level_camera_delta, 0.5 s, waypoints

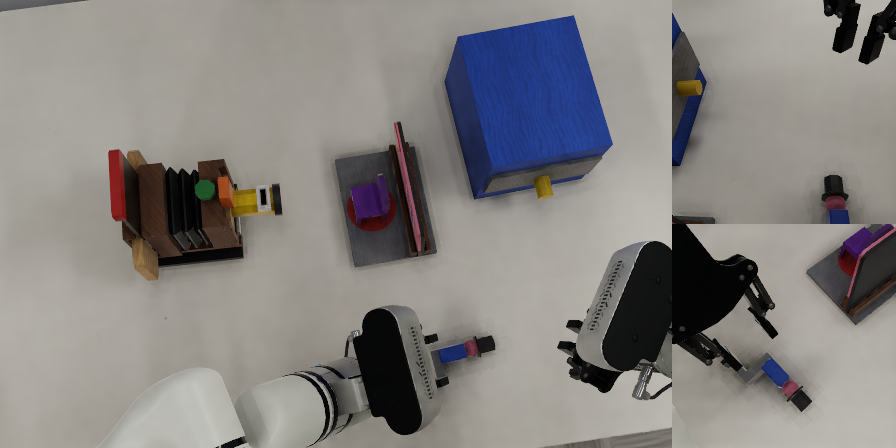R 228 789 99, -30 94 15, 43 0 90, 16. L 93 846 82, 57 78 25, 23 14 -96, 38. Camera 921, 0 97 26, 100 0 0

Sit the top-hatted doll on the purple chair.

R500500500500500500499 L532545513500499500499
